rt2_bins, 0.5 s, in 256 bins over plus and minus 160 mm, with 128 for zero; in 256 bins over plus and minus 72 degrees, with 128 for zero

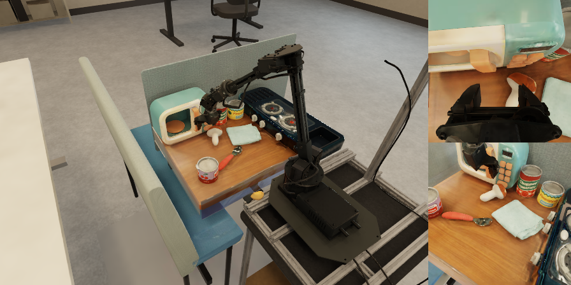R 375 92 88, 40 -1 -92, -3 -100 0, 51. Camera -306 438 664, 66 -37 -66, -49 -87 0

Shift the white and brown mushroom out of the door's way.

0 114 108 115 127 133 104 1
